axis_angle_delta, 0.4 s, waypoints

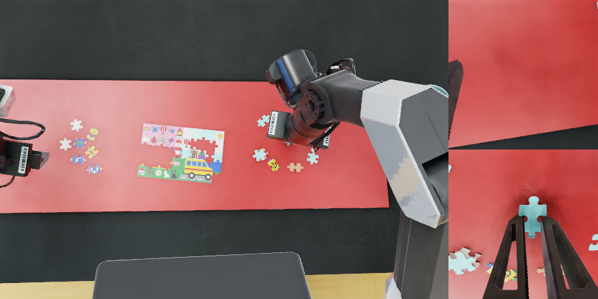R 328 -204 25, 0 -1 -100, -23 -97 1, 13. L 308 272 82, 27 -6 -96, -21 -98 1, 95. Camera 150 -3 852, 19 -9 -98, -4 -100 8

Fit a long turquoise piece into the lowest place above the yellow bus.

right position: -2.4 8.6 1.3; rotation: 0.17 -0.10 0.98 2.9; gripper: 1.1
left position: 0.0 0.0 0.0; rotation: -0.81 -0.37 0.44 0.1
